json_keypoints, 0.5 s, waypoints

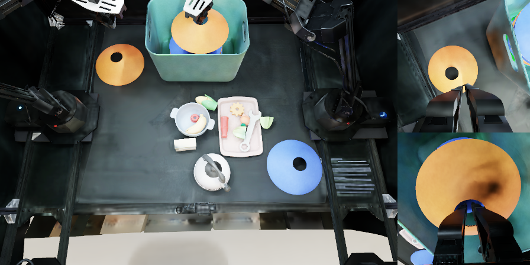R 247 3 203, 5 9 -99, 89 -45 0, 5. L 223 277 217, 16 -7 -98, -36 -93 1, 0. Camera -318 18 814, 31 -1 -95, -1 -100 1
{"right": {"points": [240.6, -8.1, 322.0, 235.2, 8.7, 202.6, 257.8, -2.7, 202.7]}, "left": {"points": [204.3, 285.6, 335.4, 219.5, 267.2, 217.4, 226.6, 285.9, 217.1]}}

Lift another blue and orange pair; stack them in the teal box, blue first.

{"right": {"points": [238.9, 2.5, 293.4, 216.3, 29.6, 174.2, 274.8, 0.8, 174.4]}, "left": {"points": [202.9, 305.7, 302.0, 218.1, 289.2, 183.7, 224.7, 308.0, 183.6]}}
